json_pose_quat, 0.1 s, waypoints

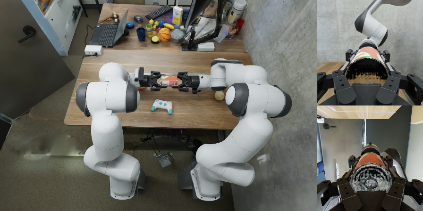R 505 -43 271, -1 100 0, -100 -1 -2, 63. L 505 8 273, 1 -100 0, -100 -1 -2, 63. Camera -125 44 1156, 46 0 -89, 1 -100 1
{"right": {"position": [0.505, -0.043, 0.271], "rotation": [0.504, -0.505, 0.492, 0.499], "gripper": 0.063}, "left": {"position": [0.505, 0.008, 0.273], "rotation": [0.493, 0.498, -0.502, 0.507], "gripper": 0.063}}

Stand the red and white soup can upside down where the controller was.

{"right": {"position": [0.505, -0.047, 0.271], "rotation": [0.503, -0.505, 0.494, 0.497], "gripper": 0.085}, "left": {"position": [0.504, 0.008, 0.272], "rotation": [0.496, 0.496, -0.503, 0.505], "gripper": 0.023}}
